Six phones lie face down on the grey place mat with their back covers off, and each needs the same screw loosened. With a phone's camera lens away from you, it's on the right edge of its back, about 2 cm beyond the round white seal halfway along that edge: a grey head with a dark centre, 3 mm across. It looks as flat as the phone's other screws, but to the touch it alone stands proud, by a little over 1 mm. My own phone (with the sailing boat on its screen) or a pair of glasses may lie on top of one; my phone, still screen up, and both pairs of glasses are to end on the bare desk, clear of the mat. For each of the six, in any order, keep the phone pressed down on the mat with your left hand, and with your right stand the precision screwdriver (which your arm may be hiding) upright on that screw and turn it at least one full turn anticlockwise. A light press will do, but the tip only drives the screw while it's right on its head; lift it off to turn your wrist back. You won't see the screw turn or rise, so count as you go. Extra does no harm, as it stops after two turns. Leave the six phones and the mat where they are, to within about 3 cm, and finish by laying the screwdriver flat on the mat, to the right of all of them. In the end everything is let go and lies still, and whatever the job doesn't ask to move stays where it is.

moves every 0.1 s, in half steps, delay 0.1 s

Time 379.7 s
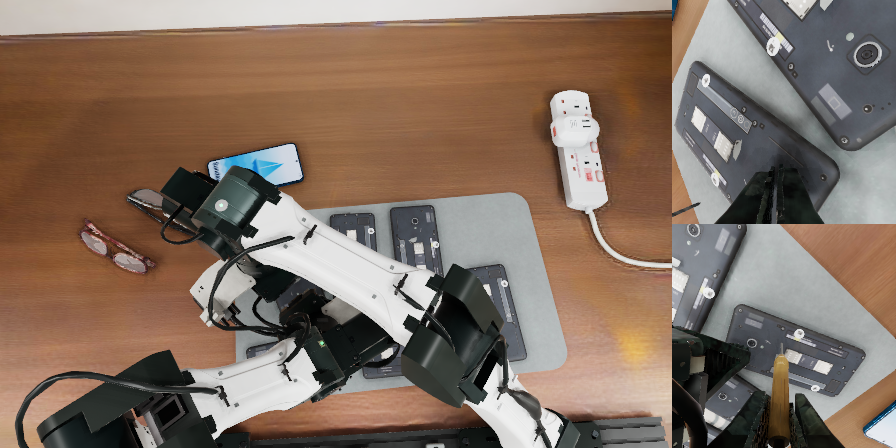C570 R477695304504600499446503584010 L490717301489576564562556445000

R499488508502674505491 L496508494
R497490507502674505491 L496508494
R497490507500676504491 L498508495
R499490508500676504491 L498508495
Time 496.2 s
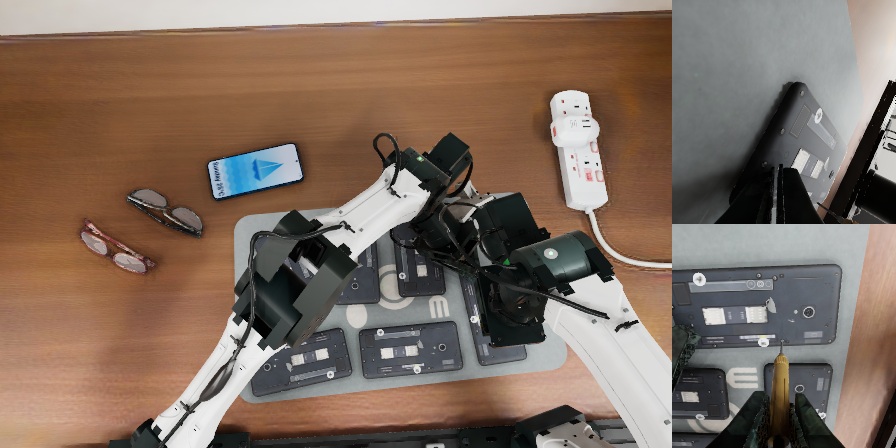C570 R554699287501600500510499400010 L555718308562562452548422461000

R499504502 L496514498
R500504500 L496516498
R500504500 L496514498
R500504500 L496514498
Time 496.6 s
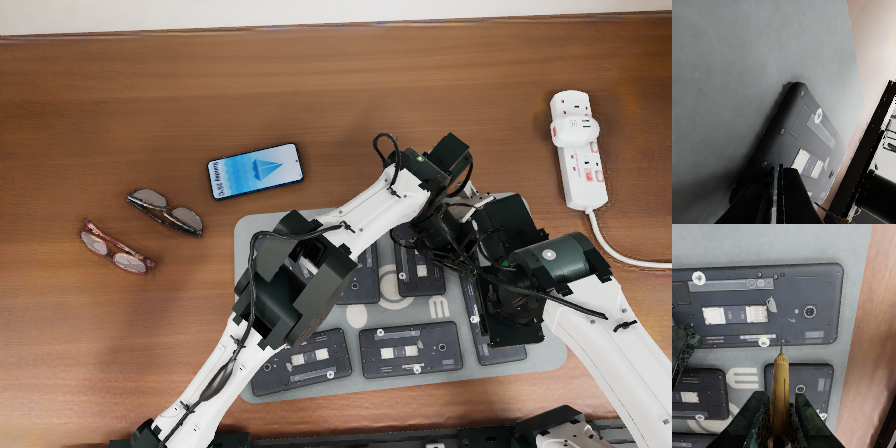C570 R554699287501600500509500400010 L556718308562562452548422461000

R500504500 L496514498
R501506498 L496514498
R501506498 L496514498
R501504498 L496514498
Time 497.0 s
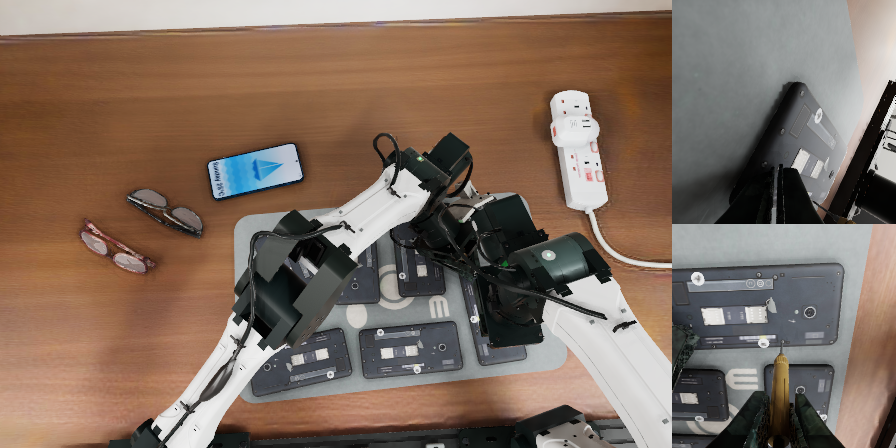C570 R554700287501600500509500400010 L556718308562562452548422461000

R501504498 L496514498
R501504498 L496514498
R501504498 L496514498
R501504498 L496514498
R501504498 L496514498
R501504498 L496514498
R501504498 L496514498
R501504498498478499491 L496516498
R501504498498456499491 L496514498
R501504498498416499491 L496514498
R501504498498384499491 L496514498
R501504498498362499491 L496514498
